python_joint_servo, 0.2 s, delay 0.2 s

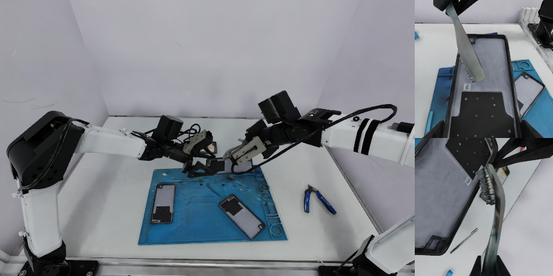R joints 42 88 73 -31 3 -96, 329 -120 209, 55 42 -72, 48 56 68, 14. L joints -40 111 69 6 48 27, 296 -7 140, -6 -91 -40, -100 5 3, 73. Camera -168 5 656, 76 1 -65, 2 -100 1
right.servo_j([0.729, 1.534, 1.275, -0.541, 0.051, -1.668])
right.gripper.move(0.014)
left.servo_j([-0.697, 1.941, 1.209, 0.100, 0.840, 0.463])
left.gripper.move(0.073)

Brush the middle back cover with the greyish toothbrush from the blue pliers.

right.servo_j([0.637, 1.448, 1.259, -0.678, -0.058, -1.751])
right.gripper.move(0.000)
left.servo_j([-0.697, 1.939, 1.209, 0.100, 0.840, 0.463])
left.gripper.move(0.063)
